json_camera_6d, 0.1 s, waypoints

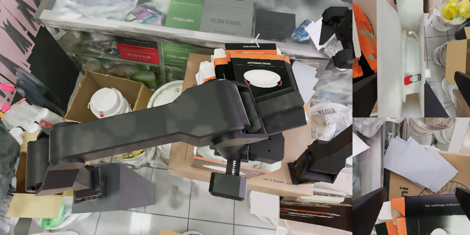R 435 -183 629, 2 38 92, -4 92 -38, 86. L 129 84 468, 33 41 85, -21 91 -35, 85. Camera 684, -2 -36 -93
{"right": {"position": [0.435, -0.183, 0.629], "rotation": [0.999, 0.034, -0.034, -0.044, 0.924, -0.379], "gripper": 0.086}, "left": {"position": [0.129, 0.084, 0.468], "rotation": [0.920, 0.063, -0.386, -0.211, 0.911, -0.354], "gripper": 0.085}}

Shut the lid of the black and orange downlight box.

{"right": {"position": [0.436, -0.183, 0.629], "rotation": [0.999, 0.035, -0.036, -0.046, 0.925, -0.377], "gripper": 0.086}, "left": {"position": [0.127, 0.090, 0.461], "rotation": [0.917, 0.051, -0.396, -0.206, 0.910, -0.359], "gripper": 0.086}}
